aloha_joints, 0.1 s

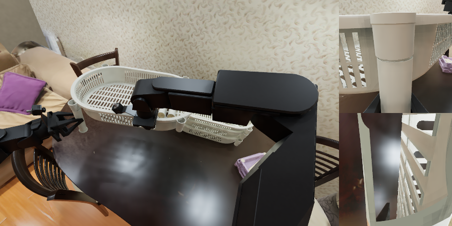R joints -119 22 118 -93 -104 12 77, 456 -90 331, 13 -12 -98, 96 -25 16, 12. L joints 56 -47 -59 72 66 -50 9, 534 164 296, 35 -93 12, -94 -35 2, 26. Camera 103 -52 776, 67 -20 -71, -15 -98 14
[0.985, -0.814, -1.025, 1.250, 1.154, -0.873, 0.158, 0.26, -2.080, 0.380, 2.060, -1.616, -1.817, 0.216, 1.336, 0.12]

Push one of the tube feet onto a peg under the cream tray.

[1.003, -0.825, -1.022, 1.269, 1.159, -0.875, 0.159, 0.00, -2.073, 0.371, 2.070, -1.616, -1.815, 0.221, 1.342, 0.00]
